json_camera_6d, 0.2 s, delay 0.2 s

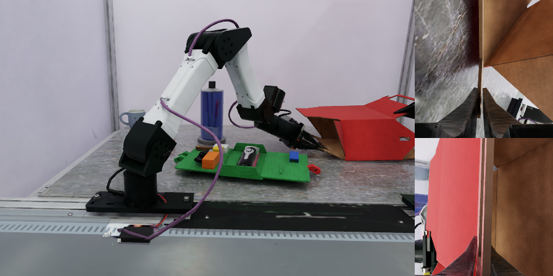R 584 -80 948, -50 1 87, 42 88 23, 2. L 329 27 921, 90 38 20, 42 -87 -27, 3. Camera 300, 0 -96 -26
{"right": {"position": [0.584, -0.080, 0.948], "rotation": [0.759, -0.476, 0.444, 0.418, 0.879, 0.229], "gripper": 0.002}, "left": {"position": [0.329, 0.027, 0.921], "rotation": [-0.071, -0.325, 0.943, 0.422, -0.867, -0.267], "gripper": 0.003}}

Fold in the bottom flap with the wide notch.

{"right": {"position": [0.584, -0.080, 0.948], "rotation": [0.759, -0.476, 0.444, 0.418, 0.879, 0.228], "gripper": 0.000}, "left": {"position": [0.328, 0.033, 0.920], "rotation": [-0.074, -0.321, 0.944, 0.445, -0.858, -0.256], "gripper": 0.000}}
